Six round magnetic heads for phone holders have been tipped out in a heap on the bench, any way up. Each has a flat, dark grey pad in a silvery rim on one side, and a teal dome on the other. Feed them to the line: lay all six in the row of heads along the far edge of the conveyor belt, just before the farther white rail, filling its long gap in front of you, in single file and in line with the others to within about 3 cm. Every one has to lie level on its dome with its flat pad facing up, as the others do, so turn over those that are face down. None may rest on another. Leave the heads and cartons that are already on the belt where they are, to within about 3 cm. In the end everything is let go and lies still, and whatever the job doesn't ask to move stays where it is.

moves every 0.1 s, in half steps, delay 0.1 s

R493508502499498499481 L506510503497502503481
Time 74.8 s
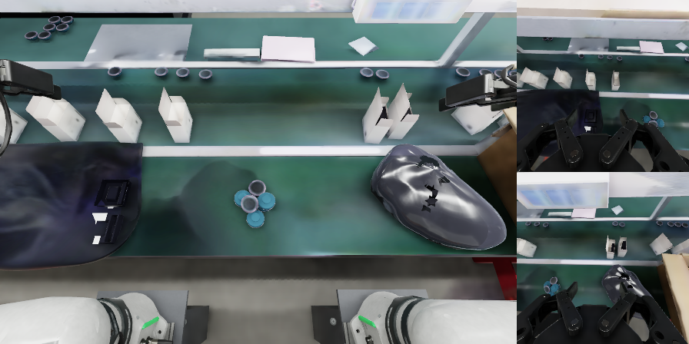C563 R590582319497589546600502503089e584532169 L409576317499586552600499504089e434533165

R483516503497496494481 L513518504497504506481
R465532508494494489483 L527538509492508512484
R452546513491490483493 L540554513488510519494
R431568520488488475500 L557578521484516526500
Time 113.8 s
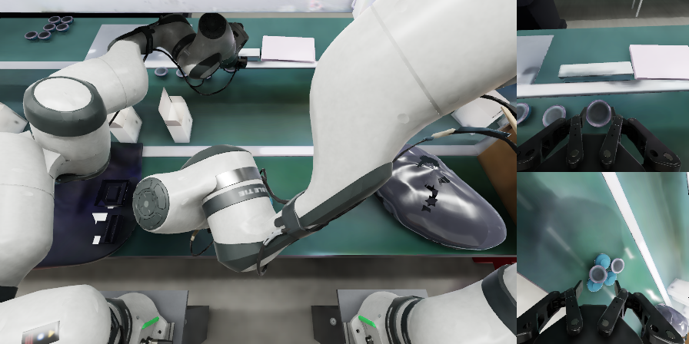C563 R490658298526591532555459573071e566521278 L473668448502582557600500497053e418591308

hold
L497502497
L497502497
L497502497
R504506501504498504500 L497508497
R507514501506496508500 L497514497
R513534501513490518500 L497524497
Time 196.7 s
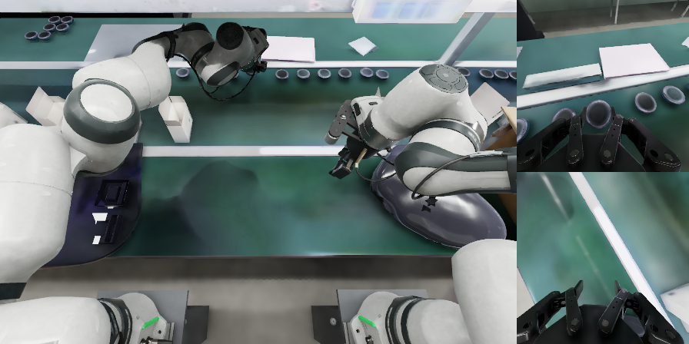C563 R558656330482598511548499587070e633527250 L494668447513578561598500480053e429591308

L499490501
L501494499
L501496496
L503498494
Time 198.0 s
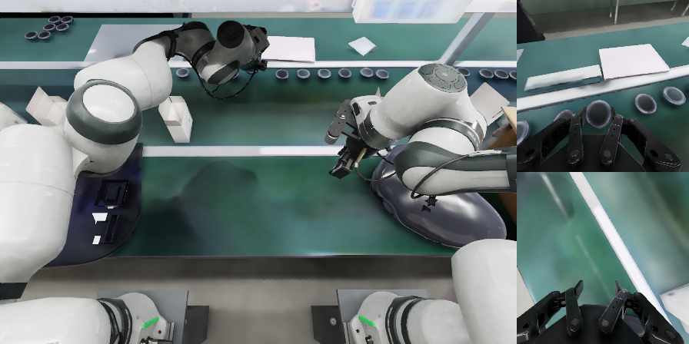C563 R558656330482598511548499588070e633527250 L494668447513578561598501479053e430592308

hold
hold
hold
hold
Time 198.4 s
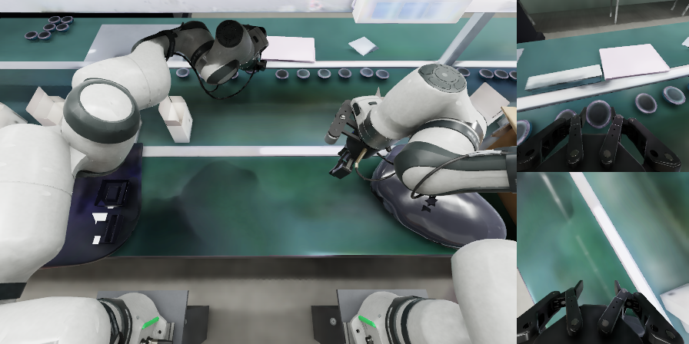C563 R558656330482598510548499588070e633527250 L493667447513578561598500479053e429591308

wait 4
L500506500
L500514500
L500522500
L499532501
L501538501
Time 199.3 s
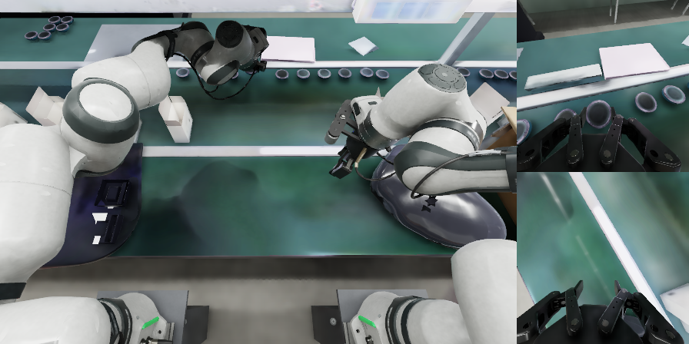C563 R558656331482598510548499587070e633527250 L493668447513578561598501479053e429591308

L503542503
L506538506
L506534508
L506526514
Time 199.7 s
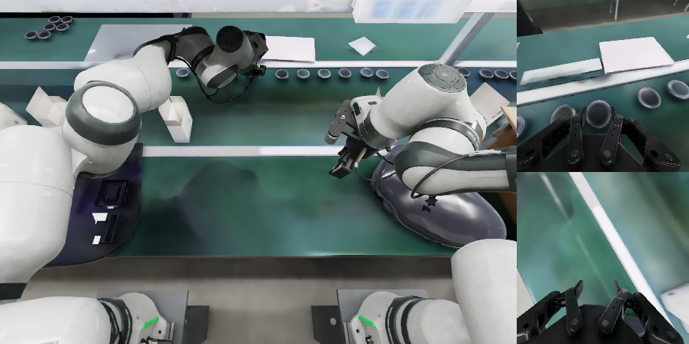C563 R558656331482598510549499587070e633527250 L493672445512580559598501479053e429593308

L506520517506500497490
L506514517506500497490e532520495
L507512515506500497490e531518496
L509506517507500498490
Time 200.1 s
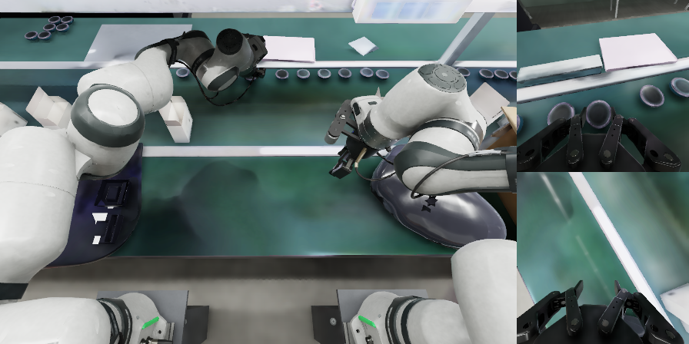C563 R558656331482598510549499587070e633527250 L493675445513580558598500479053e430594308

L509496517508500500490
L507496515508502500490
L507498513507500498490
L503500511
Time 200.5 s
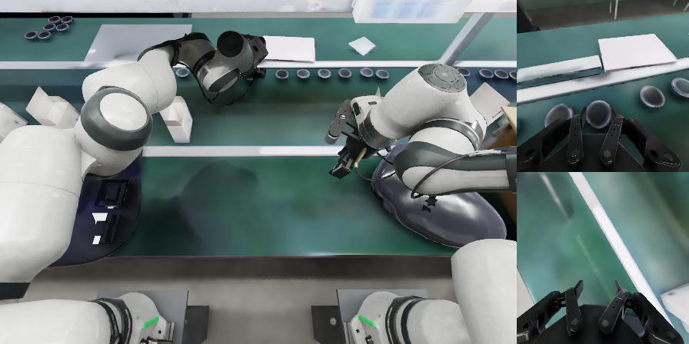C563 R558656331482598510549499587070e633527250 L493675446513579560598500478053e432595308

L502502507
L500506503
L500508500
L499508499
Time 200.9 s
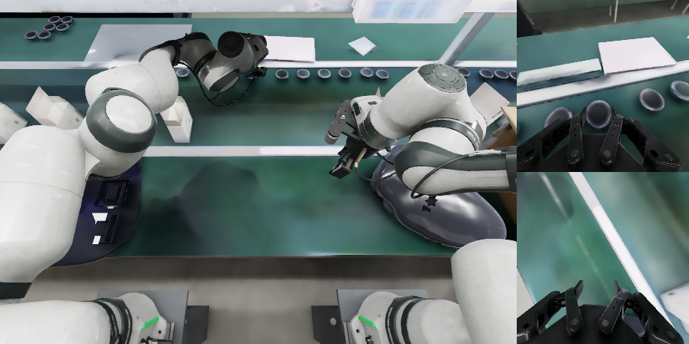C563 R558656331482598510549499587070e633527250 L494675447513578561598501479053e433595308

L500504497
hold
hold
hold
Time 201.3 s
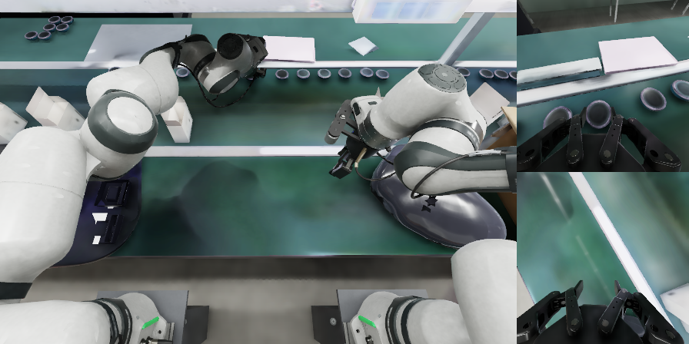C563 R558656331482598510549499587070e633527250 L494676447513578561598500479053e433596308

L501498499500500500517
L501498499500500500517
L501498499500500500517
L501498499500500500511
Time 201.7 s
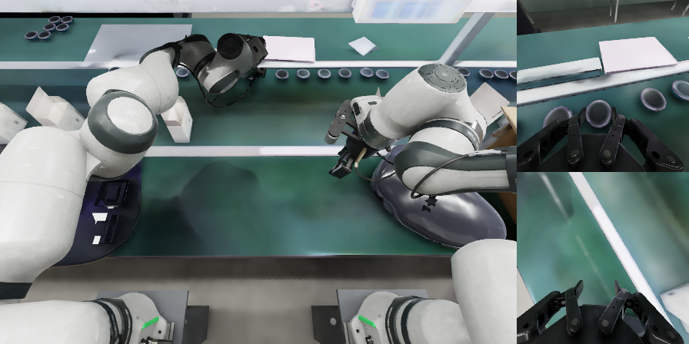C563 R558656331482598510549499587070e633527250 L494676447513578561598500479064e433596308

L501486499500506500500
L501476499499514501500
L495462490499526501500
L487450479496536502500
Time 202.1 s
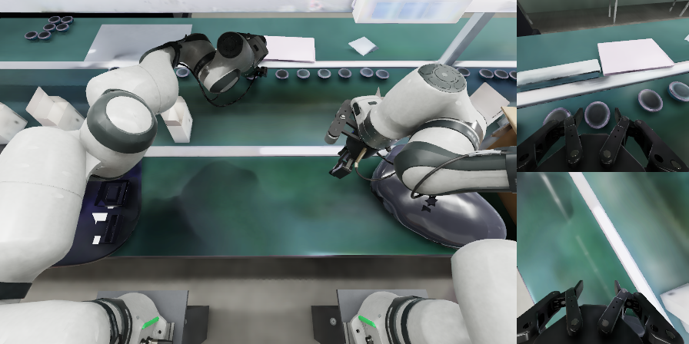C563 R558656331482598510549499587070e633527250 L495674448515577561597500477070e432595308

L464460439484544499500e384418506
L448472401476550499500e350406495
L430484356469560501500
L419490321463566504500
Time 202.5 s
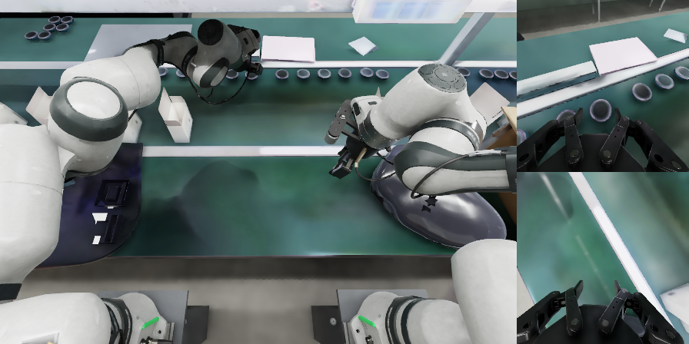C563 R558656331482598510549499587070e633527250 L491669443527580554592496460070e421590308

L428492294468574508500
L442490279476578511500
L470488270493584513500
L490488267506586517500
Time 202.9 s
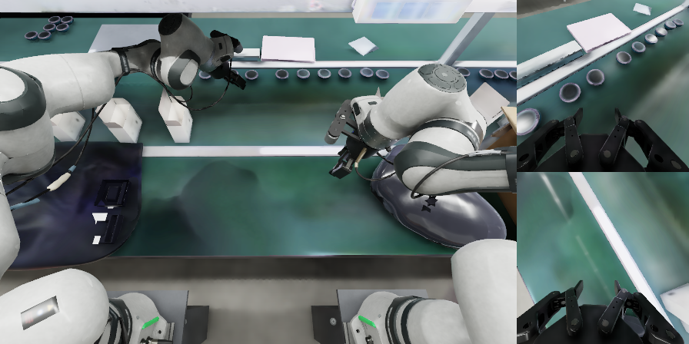C563 R558656331482598510549499587070e633527250 L480668422540585533574491434070e396582303

L507488266522588521500
L512488272533586523500
L498482281535574525500
L480480288530560523500
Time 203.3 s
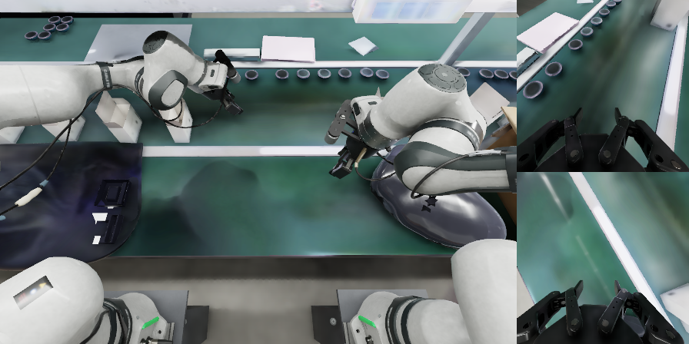C563 R558656331482598510549499587070e633527250 L483667393547585525542503409070e379575293

L442476302518538525500
L414476311508522530500
L384472323494498533500
L364470330484482534500
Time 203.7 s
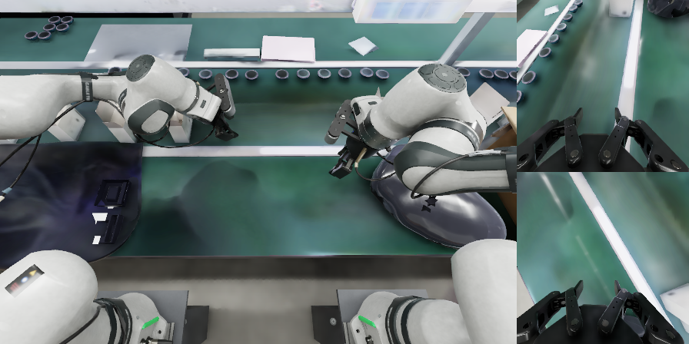C563 R558656331482598511549499587070e633527250 L480664368547585523525512404070e369565281

L353472336477470536500
L349478337471466539500
L360486348471466536500
L375492359473470535500
